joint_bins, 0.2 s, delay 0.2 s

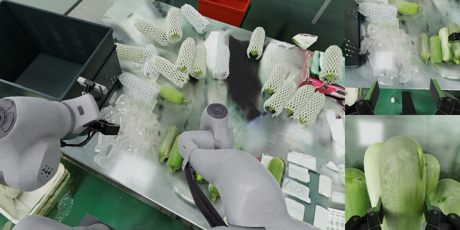R joints 29 26 -2 -116 1 142 19, 537 7 73, 0 -1 -100, 13 -99 1, 66. L joints 5 -62 7 -159 0 125 9, 351 319 408, 48 -2 -88, 3 -100 4, 88. Camera 160 -5 1032, 43 20 -88, 42 -91 0

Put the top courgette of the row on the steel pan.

120 109 124 117 127 119 119 75 128 128 128 128 128 128 128 255
